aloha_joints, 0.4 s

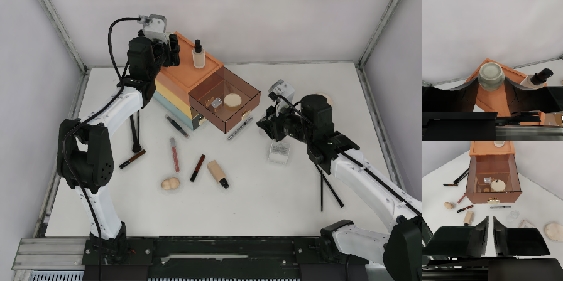R joints 22 67 46 -2 -22 -7, 318 -116 221, 66 66 -36, 70 -71 -2, 10. L joints -14 109 85 19 -1 1, 575 163 278, 97 -24 -9, -24 -97 0, 60. Camera -173 7 949, 51 3 -86, 0 -100 -3
[-0.252, 1.903, 1.477, 0.329, -0.015, 0.012, 0.71, 0.379, 1.163, 0.798, -0.037, -0.380, -0.126, 0.11]

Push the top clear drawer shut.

[-0.252, 1.903, 1.477, 0.329, -0.015, 0.012, 0.53, 0.383, 1.263, 0.756, 0.119, -0.377, -0.144, 0.11]
